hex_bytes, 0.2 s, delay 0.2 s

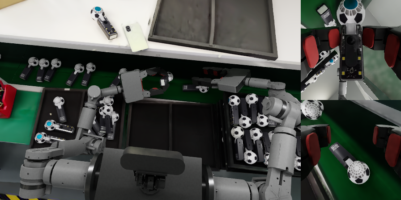R 342 1104 668, -65 59 48, 68 18 71, 106. L 121 1076 625, 93 14 33, -14 -69 71, 28. Camera 1226, 2 91 41, 100 -2 0

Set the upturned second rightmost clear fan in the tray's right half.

7F48057F68017FE7D8007800800800800800800D34
